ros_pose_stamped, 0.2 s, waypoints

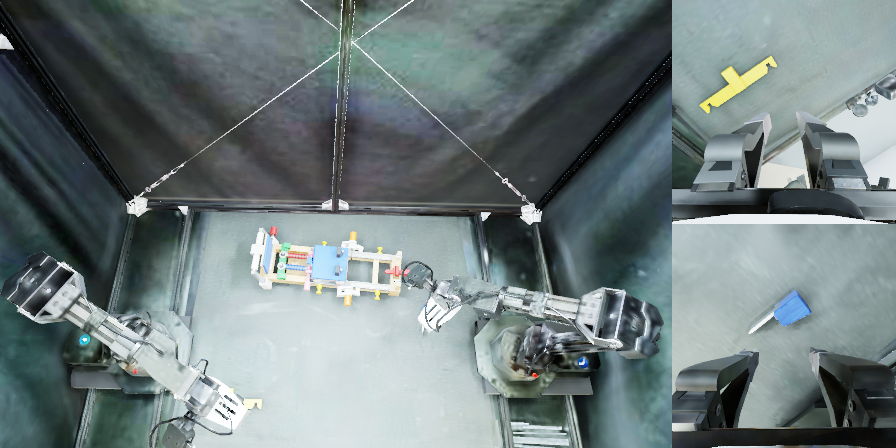R 88 -265 78, 0 -1 -100, 69 -73 1, 45. L -138 214 190, -11 -19 -97, -51 -83 22, 24. Camera -215 28 1236, 44 -2 -90, 1 -100 3
right_pose: {position: {x: 0.0877, y: -0.2653, z: 0.0775}, orientation: {x: 0.929, y: 0.369, z: -0.003, w: 0.005}}
right_gripper: {position: 0.0447}
left_pose: {position: {x: -0.1377, y: 0.2145, z: 0.1902}, orientation: {x: 0.957, y: -0.268, z: -0.028, w: 0.109}}
left_gripper: {position: 0.0240}

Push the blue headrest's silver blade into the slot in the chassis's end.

right_pose: {position: {x: 0.0857, y: -0.2686, z: 0.0737}, orientation: {x: 0.891, y: 0.452, z: 0.001, w: 0.032}}
right_gripper: {position: 0.0448}
left_gripper: {position: 0.0250}
